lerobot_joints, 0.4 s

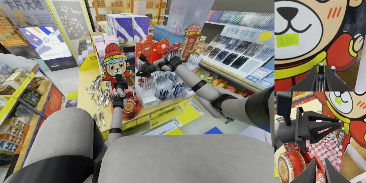R joints -34 25 -28 -102 16 36 -58, 579 46 332, 12 84 -53, 99 -15 -1, 10. L joints 15 -2 -2 -110 -5 0 -3, 634 163 261, 99 -4 10, -4 -100 2, 10. Torso joints 709. Base. Camera 64 63 676, 71 -3 -71, -2 -100 2
{"right_j1.pos": -33.6, "right_j2.pos": 25.3, "right_j3.pos": -28.3, "right_j4.pos": -101.9, "right_j5.pos": 15.6, "right_j6.pos": 36.0, "right_j7.pos": -57.8, "right_grip.pos": 11, "left_j1.pos": 15.4, "left_j2.pos": -1.5, "left_j3.pos": -2.4, "left_j4.pos": -110.3, "left_j5.pos": -4.8, "left_j6.pos": 0.4, "left_j7.pos": -3.5, "left_grip.pos": 11, "t1.pos": 709.0, "forward.pos": 0.0, "left.pos": 0.0, "turn_left.pos": 0.0}

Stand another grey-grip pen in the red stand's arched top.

{"right_j1.pos": -33.6, "right_j2.pos": 25.3, "right_j3.pos": -28.3, "right_j4.pos": -101.9, "right_j5.pos": 15.6, "right_j6.pos": 36.0, "right_j7.pos": -57.8, "right_grip.pos": 12, "left_j1.pos": 15.5, "left_j2.pos": -1.5, "left_j3.pos": -2.4, "left_j4.pos": -109.7, "left_j5.pos": -4.8, "left_j6.pos": 0.3, "left_j7.pos": -3.5, "left_grip.pos": 28, "t1.pos": 709.0, "forward.pos": 0.0, "left.pos": 0.0, "turn_left.pos": 0.0}
